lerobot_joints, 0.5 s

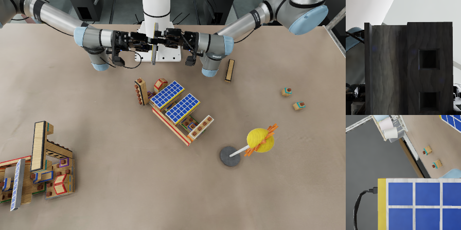R joints 10 -67 84 25 90 125, 240 -3 214, 10 99 -5, -49 1 -87, 67. L joints -14 -119 -77 -214 -105 -128, 212 -3 230, -11 -99 5, 48 -1 88, 66. Camera 800 5 697, -43 7 -90, 6 100 5
{"right_j1.pos": 10.1, "right_j2.pos": -67.4, "right_j3.pos": 83.9, "right_j4.pos": 25.1, "right_j5.pos": 89.8, "right_j6.pos": 124.8, "right_grip.pos": 77, "left_j1.pos": -14.3, "left_j2.pos": -119.4, "left_j3.pos": -77.1, "left_j4.pos": -213.9, "left_j5.pos": -105.4, "left_j6.pos": -127.5, "left_grip.pos": 75}

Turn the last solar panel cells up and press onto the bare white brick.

{"right_j1.pos": 10.2, "right_j2.pos": -67.5, "right_j3.pos": 83.9, "right_j4.pos": 25.0, "right_j5.pos": 89.8, "right_j6.pos": 124.5, "right_grip.pos": 31, "left_j1.pos": -14.4, "left_j2.pos": -119.0, "left_j3.pos": -77.3, "left_j4.pos": -213.9, "left_j5.pos": -105.1, "left_j6.pos": -127.4, "left_grip.pos": 88}
